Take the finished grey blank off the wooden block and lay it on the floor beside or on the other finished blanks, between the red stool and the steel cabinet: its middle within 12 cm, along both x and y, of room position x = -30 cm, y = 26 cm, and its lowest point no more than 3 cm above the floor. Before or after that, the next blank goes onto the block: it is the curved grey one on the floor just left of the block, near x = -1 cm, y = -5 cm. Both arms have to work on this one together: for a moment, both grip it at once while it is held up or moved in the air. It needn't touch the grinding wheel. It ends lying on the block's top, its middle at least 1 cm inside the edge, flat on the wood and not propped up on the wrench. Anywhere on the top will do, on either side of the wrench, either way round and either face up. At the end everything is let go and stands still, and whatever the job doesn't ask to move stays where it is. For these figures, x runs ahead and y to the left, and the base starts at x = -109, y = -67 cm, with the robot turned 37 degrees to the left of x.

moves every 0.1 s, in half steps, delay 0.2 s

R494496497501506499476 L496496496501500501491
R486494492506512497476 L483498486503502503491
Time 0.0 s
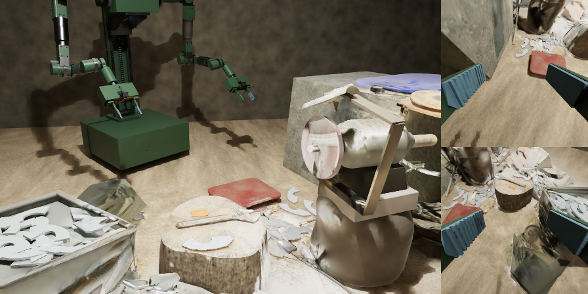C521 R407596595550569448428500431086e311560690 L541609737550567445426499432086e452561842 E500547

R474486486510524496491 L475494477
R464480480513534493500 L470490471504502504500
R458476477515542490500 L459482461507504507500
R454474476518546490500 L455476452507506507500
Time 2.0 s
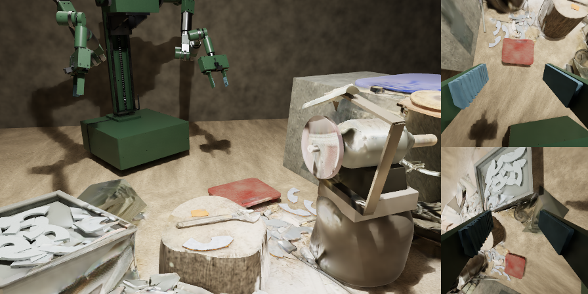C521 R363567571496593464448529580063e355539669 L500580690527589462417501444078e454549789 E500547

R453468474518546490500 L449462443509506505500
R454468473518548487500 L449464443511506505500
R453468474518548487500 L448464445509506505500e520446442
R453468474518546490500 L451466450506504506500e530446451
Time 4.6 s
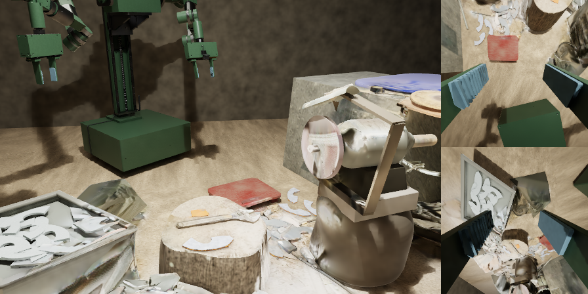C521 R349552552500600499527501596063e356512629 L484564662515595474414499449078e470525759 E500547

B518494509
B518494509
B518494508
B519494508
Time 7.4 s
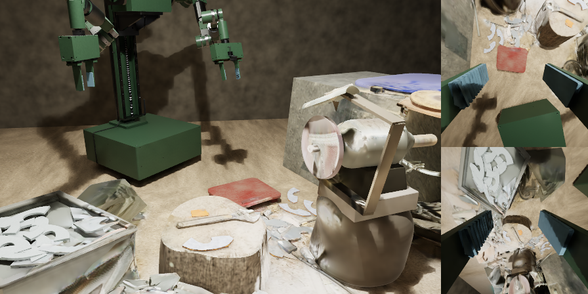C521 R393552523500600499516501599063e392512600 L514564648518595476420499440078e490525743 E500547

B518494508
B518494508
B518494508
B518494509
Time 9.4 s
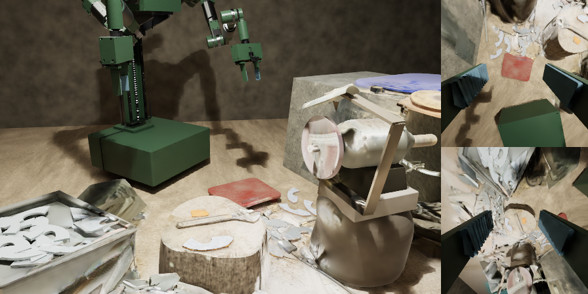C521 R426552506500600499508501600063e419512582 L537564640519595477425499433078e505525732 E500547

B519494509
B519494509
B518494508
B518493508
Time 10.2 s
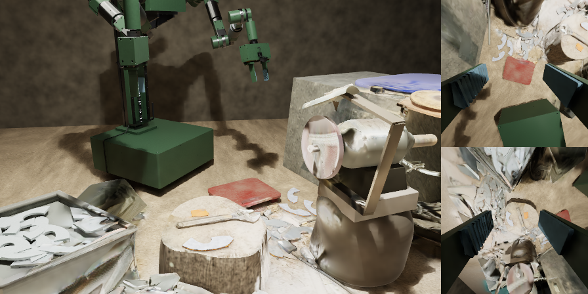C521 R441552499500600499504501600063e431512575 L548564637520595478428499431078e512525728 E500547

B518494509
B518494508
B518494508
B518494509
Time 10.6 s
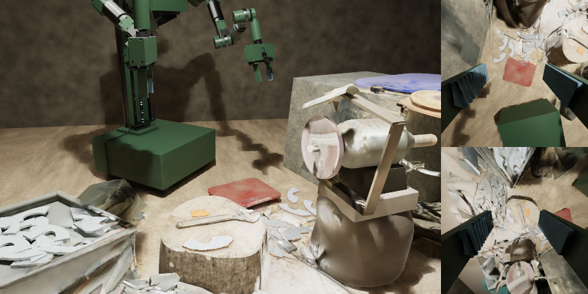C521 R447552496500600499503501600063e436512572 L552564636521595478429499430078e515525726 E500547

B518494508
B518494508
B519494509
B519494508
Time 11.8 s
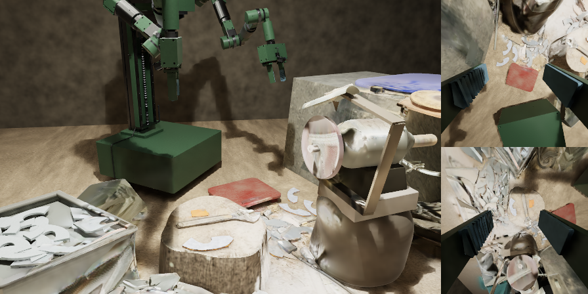C521 R469552487500600499498501600063e455512563 L567564632522595479432499426078e525525720 E500547

B519495509
B519495509
B519496508
B519496508
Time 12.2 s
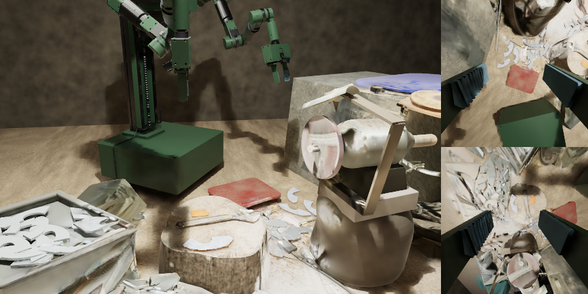C521 R476552485500600499496501600063e460512560 L571564631522595480433499425078e528525719 E500547

B519496508
B514497506
B509498504
hold
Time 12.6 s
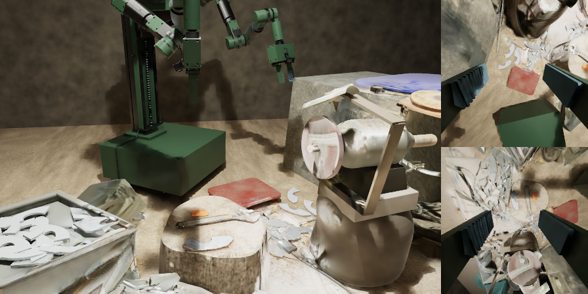C521 R483552483500600499495501600063e465512558 L575564630522595480435499424078e531525717 E500547

hold
hold
hold
hold
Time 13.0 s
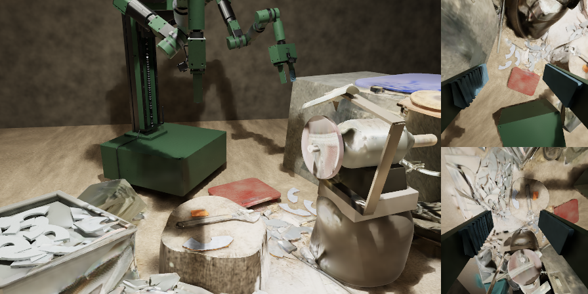C521 R485552482500600499494501600063e467513557 L577564630522595480435499424078e532526717 E500547

R500514500e500512500 L500514500e499512498
R500528500e500526500 L498528501e499526498
R499532503e504536498 L500530500e503536496
R500536500e504540498 L500536500e503540496
R502536499e501536497 L500536500e501536497
R498534501e504538498 L500534500e503540496
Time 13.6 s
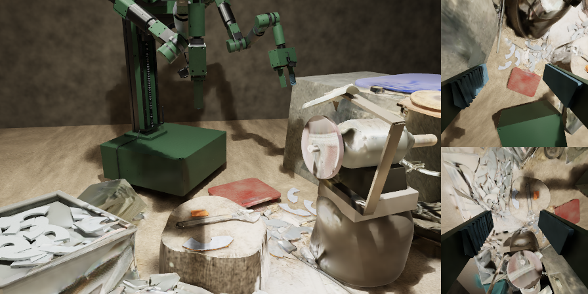C521 R485558482500600499494501600063e467518557 L577571630522595480435499424078e532530717 E500547

R500538500e504542498 L499538498e503542496
R500536500e502538499 L500536500e503538496
R500536500e502536499 L500536500e502536499
R500534500e504538498 L500534500e503538496
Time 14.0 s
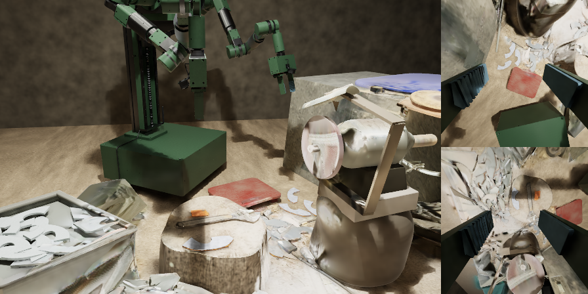C521 R485565482501600499494501600063e467525557 L577578630522595480435499424078e532538717 E500547

R500536500e504540498 L500536500e503542496
R500536500e502538499 L500536500e501538497
R500536500e502536499 L500536500e501536497
R500532500e505536497 L500534500e503540496
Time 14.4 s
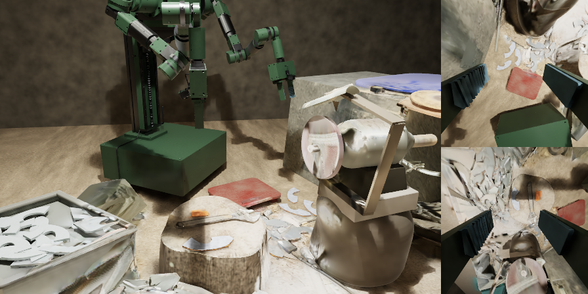C521 R485571482501600499494501600063e467531557 L577584630523595480435499424078e532544717 E500547

R500538500e504540498 L500536500e503542496
R500536500e501538497 L500536500e504538498
R500536500e501536497 L500536500e502536499
R500536500e501536497 L500536500e501536497
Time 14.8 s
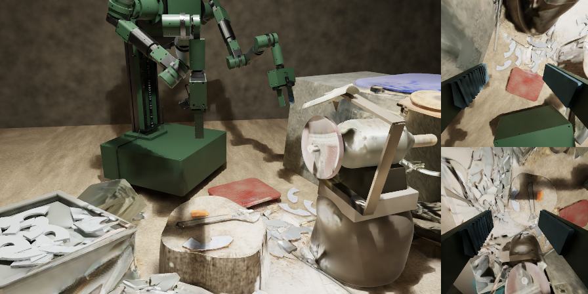C521 R485579482501600499494501600063e467539557 L577592630522595480435499424078e532551717 E500547

R500536500e501534497 L500536500e501534497
R500536500e499534498 L500536500e501534497
R500534500e503536496 L500532500e503538496
R499536498e503538496 L500536500e503540496
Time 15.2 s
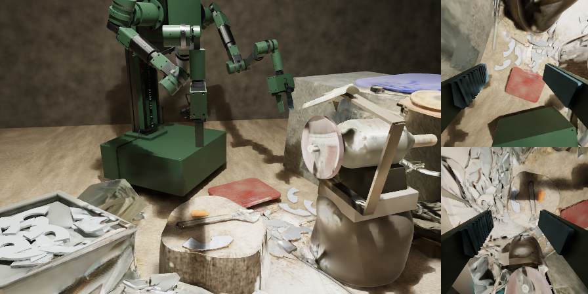C521 R485585482501600499494501600063e467544557 L577597630522595480435499424078e532557717 E500547

R500536500e502536499 L500536500e501538497
R498534501e504538498 L500534500e503540496
R500538500e504540498 L500536500e503542496
R502536499e501538497 L500536500e504538498
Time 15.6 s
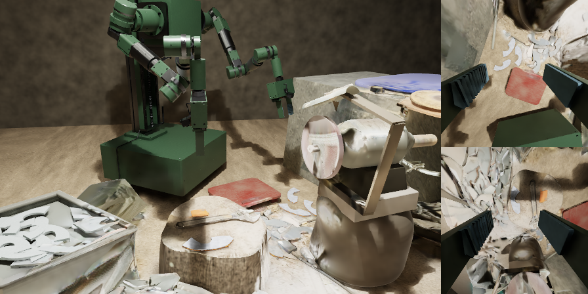C521 R485592482501600499494501600063e467551557 L577604630523595480435499424078e532564717 E500547

R500536500e501536497 L500536500e502536499
R500536500e502536499 L500536500e501536497
R500536500e502534499 L500536500e501534497
R500536500e499534498 L500536500e501534497
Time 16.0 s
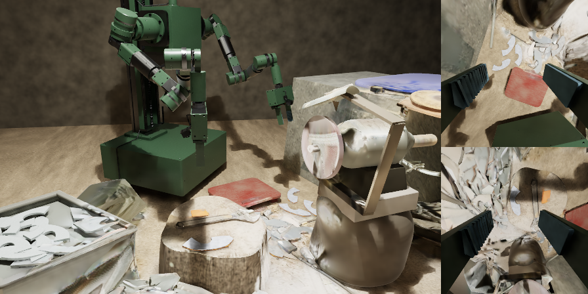C521 R485600482501600499494501600063e467560557 L577613630522595480435499424078e532573717 E500547

R500534500e503538496 L500532500e503538496
R499536498e503540496 L500536500e503540496
R500536500e502536499 L500538500e501538497
R498534501e504538498 L500534500e503540496
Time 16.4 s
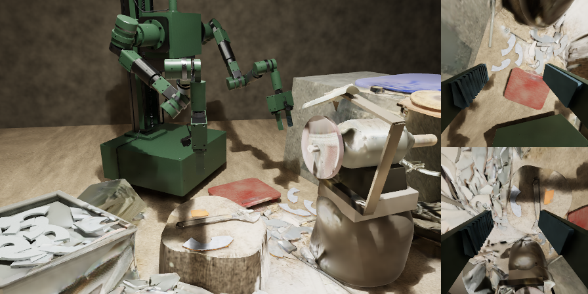C521 R485606482501600499494501600063e467566557 L577619630522595480435499424078e532578717 E500547

R500538500e504542498 L500536500e503542496
R500536500e502538499 L500536500e501538497
R500536500e502536499 L500536500e501536497
R500534500e504538498 L500534500e503538496
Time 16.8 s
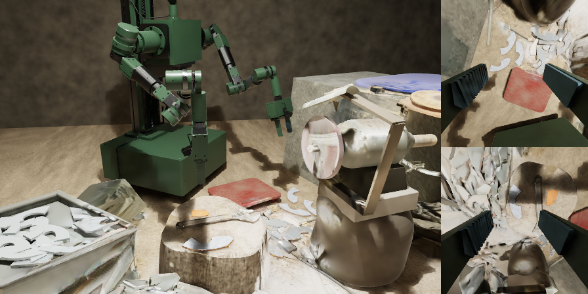C521 R485613482501600499494501600063e467573557 L577626630522595480435499424078e532586717 E500547

R500536500e504540498 L500536500e505542496
R500536500e502538499 L500536500e503538496
R500536500e500536500 L500536500e501534497
R498536501e504538498 L500534500e503538496
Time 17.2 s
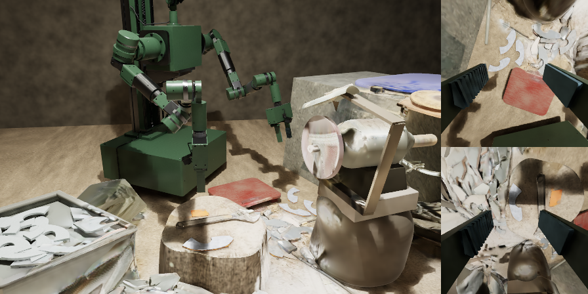C521 R485621482501600499494501600063e467581557 L577633630522595480435499424078e532594717 E500547

R500538500e504540498 L500536500e503542496
R500536500e501538497 L500536500e501538497
R500536500e501536497 L500536500e501534497
R502532499e505536497 L500532500e505538496
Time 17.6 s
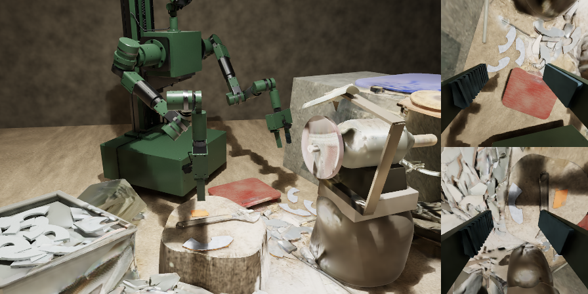C521 R485627482501600499494501600063e467587557 L577640630523595480435499424078e532600717 E500547

R500536500e504540498 L500536500e505542496
R498538501e502538499 L500536500e501538497
R500536500e502536499 L500536500e501534497
R500534500e503538496 L500534500e503538496
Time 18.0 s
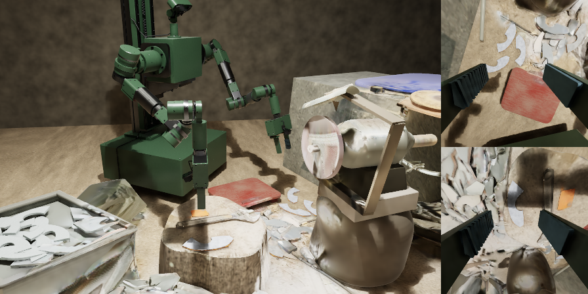C521 R485634482501600499494501600063e467594557 L577647630522595480435499424078e532607717 E500547

R500536500e504540498 L500536500e503542496
R500536500e502538499 L499536498e503538496
R500536500e502536499 L500536500e501534497
R500536500e500536500 L500536500e501534497
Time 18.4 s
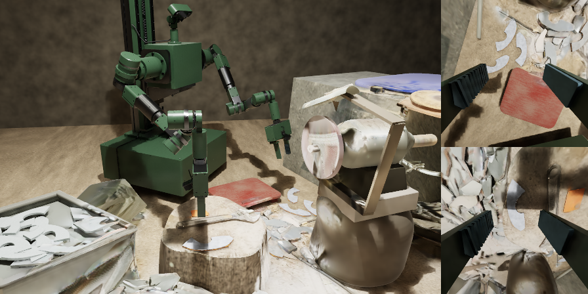C521 R485641482501600499494501600063e467601557 L577654630523595480435499424078e532614717 E500547

R502530499e505536497 L500534500e503538496
R500524500e504528498 L502524499e503528496
R498514501e502514499 L500512500e501512497
R500506500e502508499 L500506500e501506497
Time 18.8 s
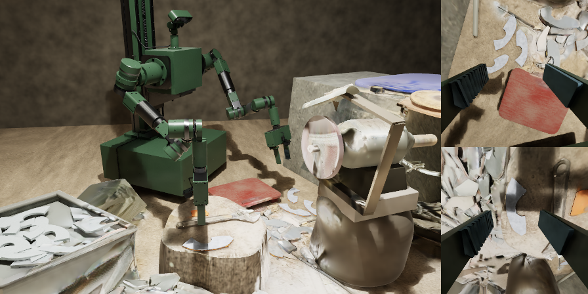C521 R485648482501600499494501600063e467607557 L577660630523595480435499424078e532620717 E500547

R500506500e501508497 L500506500e503508496
R500506500e502508499 L500506500e503508496
R500506500e504510498 L500506500e503510496
R500506500e504510498 L500504500e503512496
R500508500e505510497 L500506500e505512496
R500508500e502510499 L500508500e503510496
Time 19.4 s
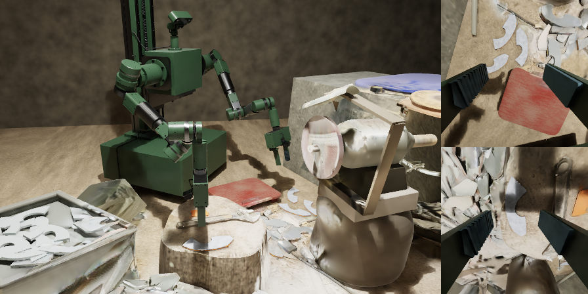C521 R485649482501600499494501600063e467609557 L577662630523595480435499424078e532621717 E500547

R500506500e501506497 L500506500e501506497
R500506500e502506499 L500506500e503506496
R500506500e504508498 L500506500e503508496
R500506500e503508496 L500506500e503510496
R500506500e504510498 L500506500e503510496
R500506500e505510497 L502506499e505512496
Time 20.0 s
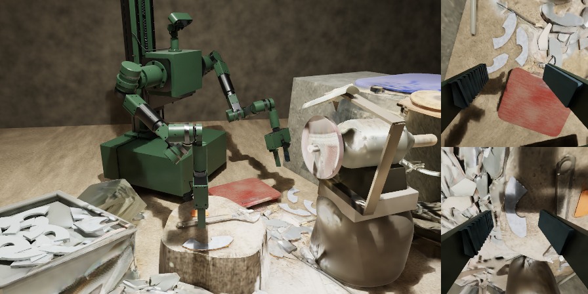C521 R485651482501600499494501600063e467610557 L577663630523595480435499424078e532623717 E500547

Re505510497 Le505512496
R498508501e499508498 Le501506497
Re499500498 Le501500497
Re501500497 Le501500497
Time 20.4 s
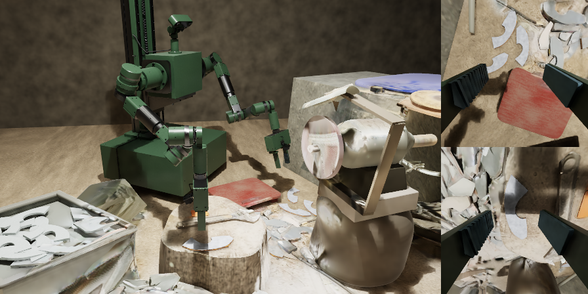C521 R485652482501600499494501600063e467612557 L577665630522595480435499424078e532625717 E500547

Re502500499 Le501500497
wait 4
R501512497503500501500
R503522492506502504500
R505544488513502505500
R507562483518502505500
R505562487513502505500
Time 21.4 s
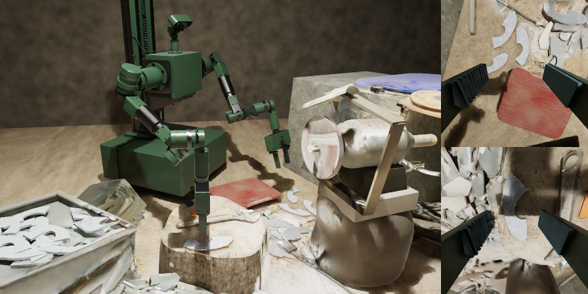C521 R486656482499600503494497600063e467611555 L577665630522595480435499424078e532625717 E500547

R501560493508500503500e464504468
R499546498e472514483
R496532500
R497524504
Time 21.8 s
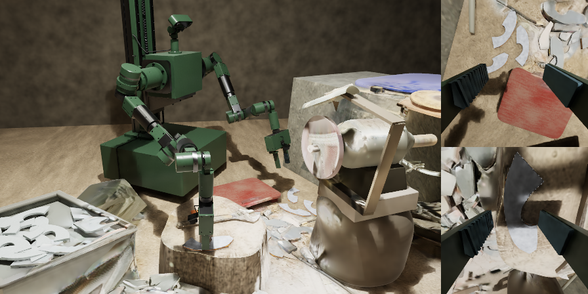C521 R488668480497599512495488599063e462608548 L577665630522595480435499424078e532625717 E500547

R500520504
R499512503
R500504500
R500502500500500500460
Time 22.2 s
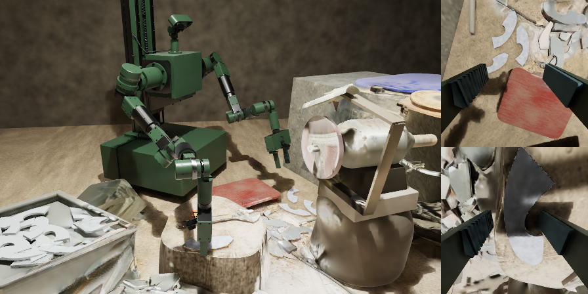C521 R486672479496599511495488599063e460610548 L577665630522595480435499424078e532625717 E500547

R500502500500500500460
R500502500500500500460
R500502500500500500468
R500502500500500500469
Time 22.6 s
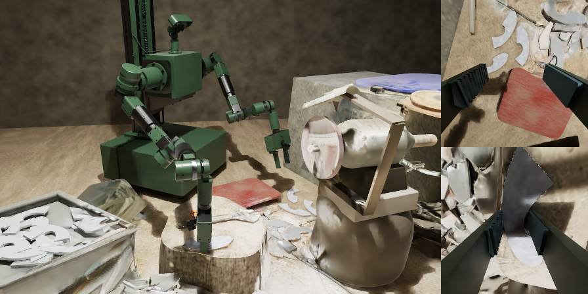C521 R486673480496599512495488599032e460610548 L577665630522595480435499424078e532625717 E500547

R500500500500500500470
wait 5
R500486500 L496500500500502500500
R500470500 L493498499500504500500
R503440501 L489496496499508498500e523498515
R504414503 L487494495497512499500e530498521
